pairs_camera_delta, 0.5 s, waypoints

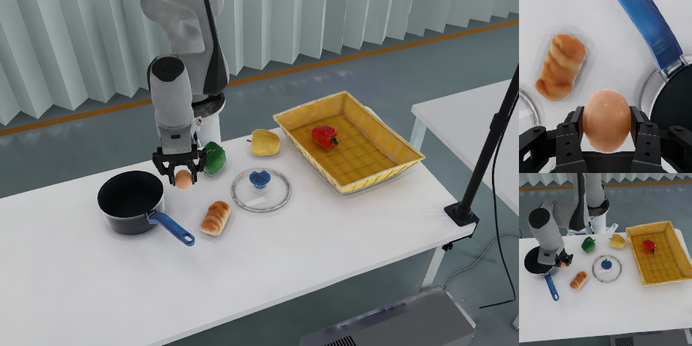R -196 14 1287, -1 72 69, -99 9 -10, 41. Camera 1050, 0 -72 -69

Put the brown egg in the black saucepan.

position x=-153 y=+0 z=+13 rotation rx=+0.1 ry=+0.0 rz=-0.3 grip=-40
